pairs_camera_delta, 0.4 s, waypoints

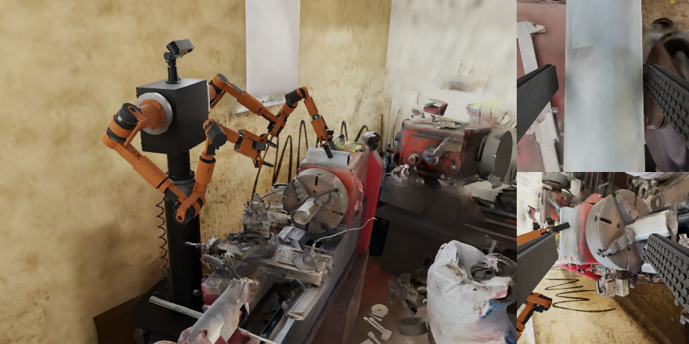R 61 -61 1770, 69 30 66, -21 95 -21, 71. L 350 -80 2131, 43 89 14, -39 32 -86, 71. Camera 725, 0 -94 -34

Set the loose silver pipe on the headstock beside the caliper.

R: position x=+0 y=+1 z=+0 grip=+2 | L: position x=-17 y=-64 z=-16 rotation rx=+0.3 ry=+0.1 rz=+0.3 grip=+2
